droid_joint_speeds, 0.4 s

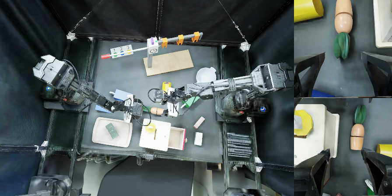R joints 5 -2 26 14 38 0, -75 -52 143, -20 43 -88, 98 1 -22, 57. L joints -21 7 46 -90 -24 85, -61 70 51, 16 -66 -73, -96 6 -26, 60. Camera -275 21 1054, 27 2 -96, 7 -100 0

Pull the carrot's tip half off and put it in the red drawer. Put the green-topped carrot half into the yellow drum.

[-0.04, 0.03, 0.46, 0.25, -0.61, -0.14, 0.11, 0.00, 0.00, 0.00, 0.00, 0.00, 0.00, 0.06]
